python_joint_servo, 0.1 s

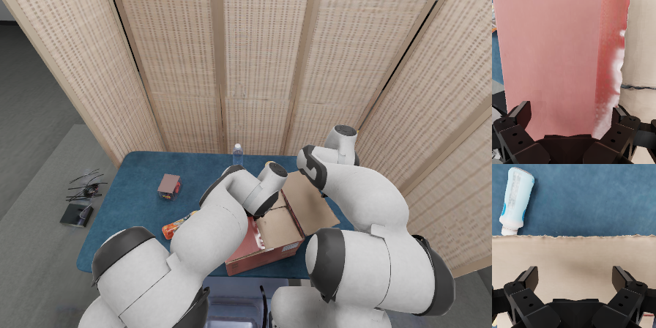R joints -6 -10 -6 -136 -1 126 14, 466 -346 261, 0 0 -100, -94 -34 0, 85. L joints 48 -20 -91 -132 -11 113 -99, 324 -32 197, -12 33 -94, 33 -88 -35, 85. Camera -90 -44 1080, 63 1 -78, 4 -100 2
right.servo_j([-0.102, -0.169, -0.101, -2.368, -0.014, 2.200, 0.242])
right.gripper.move(0.085)
left.servo_j([0.842, -0.349, -1.592, -2.297, -0.188, 1.975, -1.736])
left.gripper.move(0.085)

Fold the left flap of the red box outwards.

left.servo_j([0.776, -0.350, -1.517, -2.271, -0.161, 1.908, -1.724])
